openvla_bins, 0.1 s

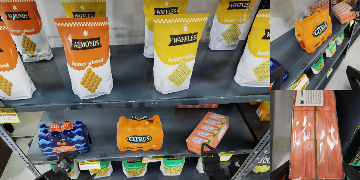R 317 273 884, -4 -47 88, 26 85 46, 66. L -181 273 709, 65 -22 73, 68 60 -42, 99. Camera 869, -2 -73 -68

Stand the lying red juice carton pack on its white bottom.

126 125 126 118 135 121 115 128 128 128 128 128 128 255
